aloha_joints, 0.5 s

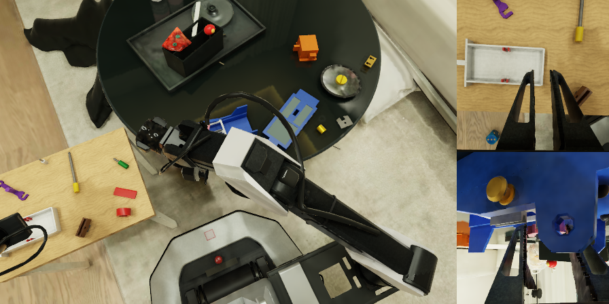R joints 39 158 -128 47 -39 -111, 464 -87 60, 52 -37 -77, 56 83 -2, 31. L joints 3 108 -46 -10 -1 0, 388 354 154, 58 3 -81, 6 -100 0, 15. Camera 157 -33 742, 31 -13 -94, -39 -92 0
[0.054, 1.892, -0.797, -0.167, -0.014, 0.003, 0.15, 0.686, 2.763, -2.240, 0.825, -0.682, -1.932, 0.31]

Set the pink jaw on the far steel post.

[0.054, 1.892, -0.797, -0.167, -0.014, 0.003, 0.14, 0.700, 2.772, -2.308, 0.902, -0.691, -1.914, 0.45]
